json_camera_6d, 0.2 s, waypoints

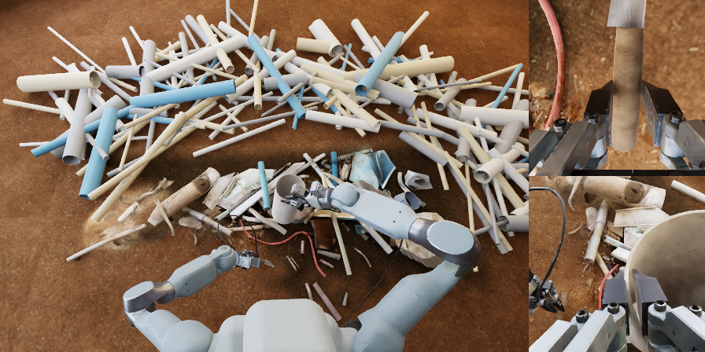R 77 101 1207, -69 9 72, 34 -83 43, 8. L -42 424 1459, 41 27 87, -20 96 -20, 23. Camera 1576, 1 -45 -89
{"right": {"position": [0.077, 0.101, 1.207], "rotation": [-0.641, -0.545, -0.540, 0.344, -0.833, 0.433], "gripper": 0.008}, "left": {"position": [-0.042, 0.424, 1.459], "rotation": [0.889, 0.087, -0.449, -0.195, 0.960, -0.200], "gripper": 0.023}}

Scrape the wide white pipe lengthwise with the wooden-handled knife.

{"right": {"position": [0.116, 0.068, 1.235], "rotation": [-0.637, -0.563, -0.527, 0.384, -0.824, 0.417], "gripper": 0.000}, "left": {"position": [-0.034, 0.462, 1.452], "rotation": [0.919, 0.214, -0.332, -0.309, 0.913, -0.267], "gripper": 0.000}}
